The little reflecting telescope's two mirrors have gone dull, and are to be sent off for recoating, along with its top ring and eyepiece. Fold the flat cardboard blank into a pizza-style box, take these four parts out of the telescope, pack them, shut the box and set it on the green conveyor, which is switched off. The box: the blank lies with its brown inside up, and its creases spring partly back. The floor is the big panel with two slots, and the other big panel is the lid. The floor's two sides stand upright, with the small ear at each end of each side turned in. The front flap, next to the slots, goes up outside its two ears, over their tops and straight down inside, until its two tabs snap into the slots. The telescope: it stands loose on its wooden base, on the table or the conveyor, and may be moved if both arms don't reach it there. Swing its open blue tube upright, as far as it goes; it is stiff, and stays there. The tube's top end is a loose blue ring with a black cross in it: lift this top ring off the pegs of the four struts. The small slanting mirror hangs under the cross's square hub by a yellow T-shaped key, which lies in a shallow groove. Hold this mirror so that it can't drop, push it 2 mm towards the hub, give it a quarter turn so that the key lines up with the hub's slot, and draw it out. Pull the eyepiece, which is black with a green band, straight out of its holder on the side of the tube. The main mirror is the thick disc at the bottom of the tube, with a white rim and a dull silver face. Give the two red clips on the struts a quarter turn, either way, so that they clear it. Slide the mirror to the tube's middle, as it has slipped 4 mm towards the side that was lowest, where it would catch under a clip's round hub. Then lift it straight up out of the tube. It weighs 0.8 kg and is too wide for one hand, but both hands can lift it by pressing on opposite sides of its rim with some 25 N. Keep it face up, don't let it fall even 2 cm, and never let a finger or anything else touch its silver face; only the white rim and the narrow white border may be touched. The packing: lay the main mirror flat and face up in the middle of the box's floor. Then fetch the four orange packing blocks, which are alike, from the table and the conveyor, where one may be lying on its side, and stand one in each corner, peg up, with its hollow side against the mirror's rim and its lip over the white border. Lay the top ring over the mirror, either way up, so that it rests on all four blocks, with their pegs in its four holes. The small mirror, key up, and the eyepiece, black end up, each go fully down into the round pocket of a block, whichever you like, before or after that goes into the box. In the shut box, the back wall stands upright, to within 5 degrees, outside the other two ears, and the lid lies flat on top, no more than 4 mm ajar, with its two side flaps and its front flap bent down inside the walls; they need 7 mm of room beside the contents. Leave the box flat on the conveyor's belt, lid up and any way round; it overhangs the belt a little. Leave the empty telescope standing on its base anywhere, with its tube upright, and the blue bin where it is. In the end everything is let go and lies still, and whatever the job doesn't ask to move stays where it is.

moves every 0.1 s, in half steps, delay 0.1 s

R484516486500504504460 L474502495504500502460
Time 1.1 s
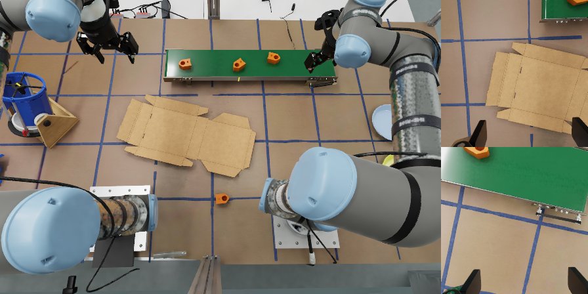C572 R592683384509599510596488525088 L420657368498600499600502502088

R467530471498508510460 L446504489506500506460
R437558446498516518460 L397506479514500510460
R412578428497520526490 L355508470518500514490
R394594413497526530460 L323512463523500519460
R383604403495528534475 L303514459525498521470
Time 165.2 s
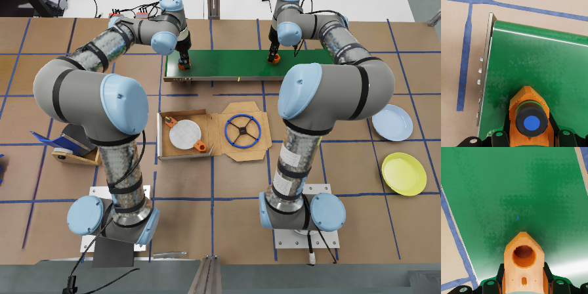C572 R559727432500600500472500404039 L460728422500600500479500598039

R500500500500500500461 L500500500500500500462
L500500500500500500462
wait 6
R500482500 L500482500
R500462500 L498464498
R490454492500496500490 L498454488500498500490
R482444488502492500490 L497446478502494500490
R471456477502488500490 L495456462502492500490
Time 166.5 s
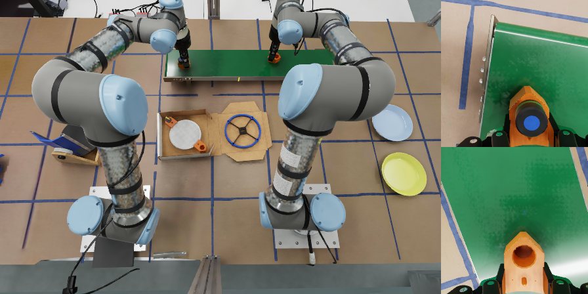C572 R558723431500600500473500404039 L460723421500600500478500598039

R459466469502484500490 L493468450500490500490
R434478444500472500490 L488480414500482500490
R408488423500464500490 L483488383500476500490
R377492397500450500490 L478492341500468500490
R351494376500442500490 L475494309500462500490
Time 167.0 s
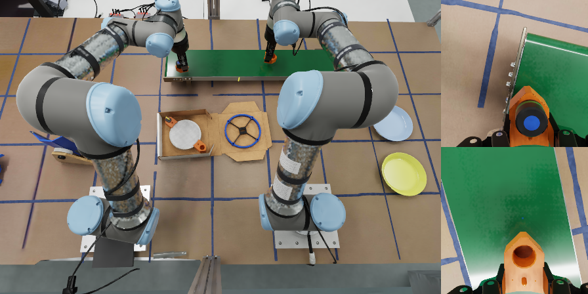C572 R550720424500600500485500401039 L459720409500600500470500595039

R334496359500434500490 L472500285500458500490
R324498349500430500490 L470504271500454500490
R320504345502428500490 L468514265500454500490
R318508343502426500490 L468522263500452500490
R318518343502426500490 L466532263502452500490
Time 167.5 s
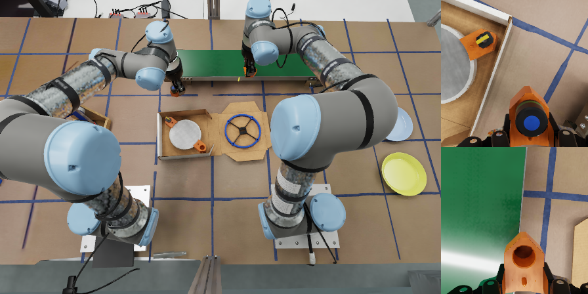C572 R524720402500600500520500402039 L454721376500600499449501586039

R318526343500428500490 L466540263502452500490
R320534343500428500490 L468546267502454500490
R320538343500428500490 L468550269500454500490
R322540345500428500490 L473546299500460500490
R324542345500428500490 L477540327500466500490
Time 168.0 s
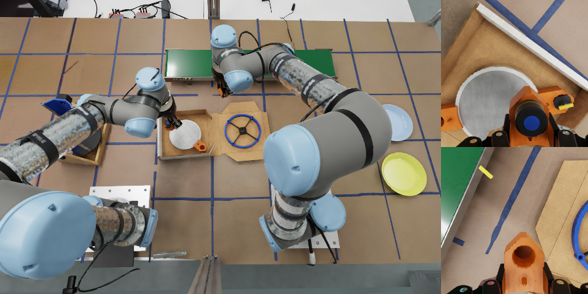C572 R497725379501600500555500416039 L450727341500600500430500571039

R346538366500438500490 L483528381500476500490
R369534382500446500490 L490518426500486500490
R408524419500464500490 L493508460500492500490
R441516448500476500490 L497504480
R469508471500488500490 L498500492
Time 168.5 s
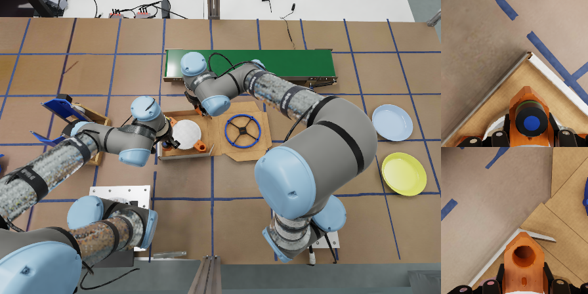C572 R477730362500600500576500435039 L448731327500600500423500564039

R484504486500494500490
R492502492
R496502496
R498502498
hold
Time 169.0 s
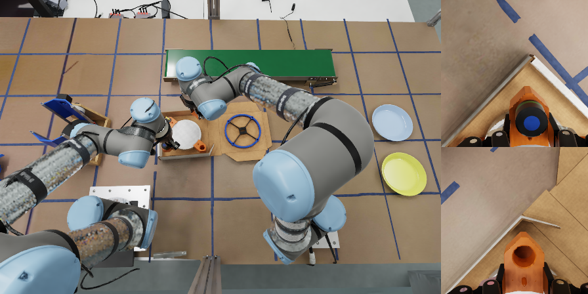C572 R475731360500600500577500437039 L447731326500600500423500563039

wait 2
R500526498 L500526502
R500550498 L498554502
R500570496 L498574504
R500582496 L496586502
R498576496 L496580502
R498568498 L498572500
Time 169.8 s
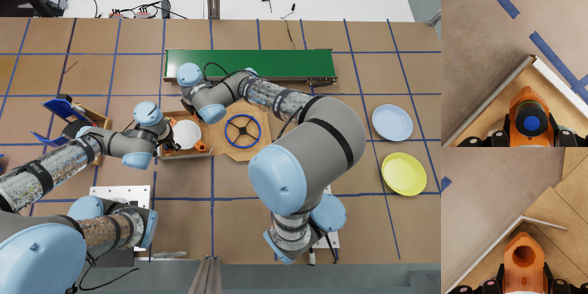C572 R475739360500600500577500437039 L447739327500600500423500564039

R496548494 L502550504
R492532492 L506534506
R494518492 L506518506
R496510494 L504510504
R498504498 L504504504
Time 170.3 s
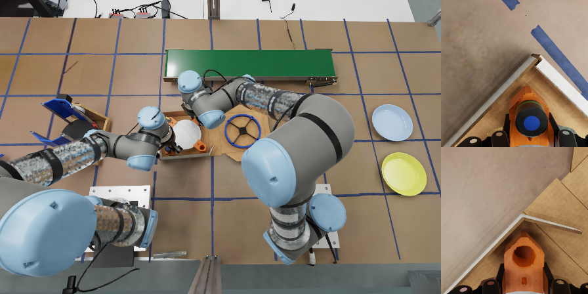C572 R474745359500600500577500437039 L448746328500600500423500564039

L502502502
hold
hold
hold
R500500500500500500514 L500500502500500500514
R500500500500500500513 L500500502500500500514
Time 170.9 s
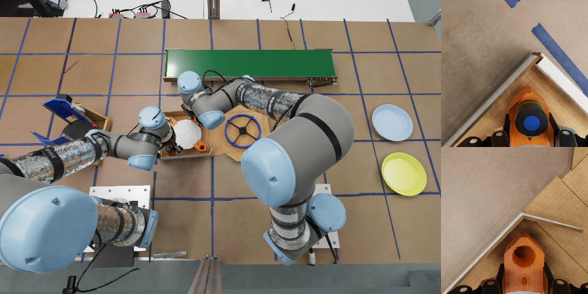C572 R474745359500600500577500437039 L448746328500600500423500564039

R500500500500500500513 L500500502500500500514
R500500500500500500513 L500500502500500500514
R500500500500500500509 L500500500500500500513
hold
hold
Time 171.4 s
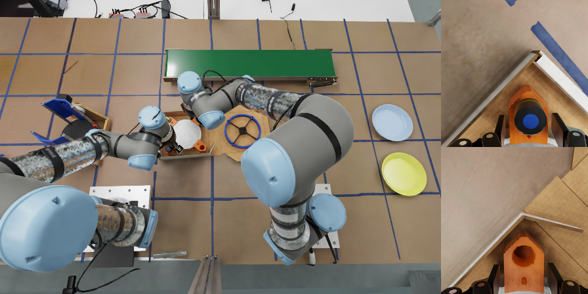C572 R474745359500600500577500437052 L448746328500600500423500564053

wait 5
R500474500 L500476500
R500448500 L500452500
R500418500 L500422502
R498396502 L500400502
R510400498500494502500 L492398504502498498500
R520408497500490502500 L482402506502496498500
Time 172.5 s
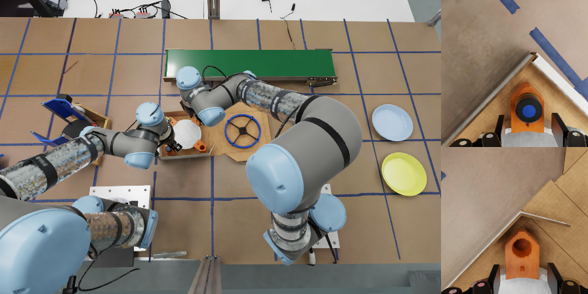C572 R474736358501600500578500437052 L448737328500600499423500564053

R542432493500478502500 L462420509500492496500
R562450492500470500500 L444434512500488494500
R603470483500450500500 L409444518500480490500
R635482478500434500500 L381448523500474486500
R665488473500420500500 L357448528500468482500
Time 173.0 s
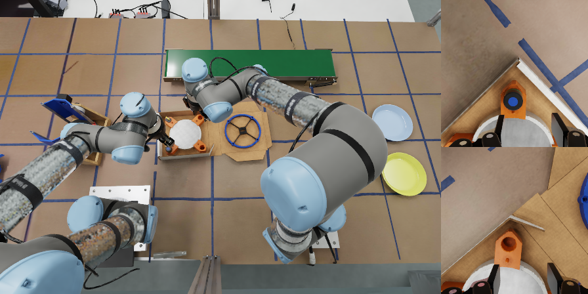C572 R484728357500600500587500450052 L439726329503600500419503558053

R683492469502412500500 L343450528501466480500
R693494465502406500500 L355454526500468482500
R697494463502404500500 L369460522500472484500
R677496467500414500500 L408470515500480490500
R655496472500424500500 L442480512500486494500
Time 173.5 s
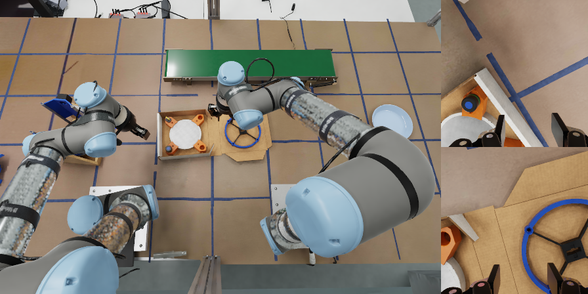C572 R512727352500600500600500496052 L418719333513599500411511545053

R609498479500446500500 L468488507500492496500
R570498486500466500500 L484494506
R538500493500482500500 L492496504
R520500497500492500500 L496496502
R510498498 L498498502
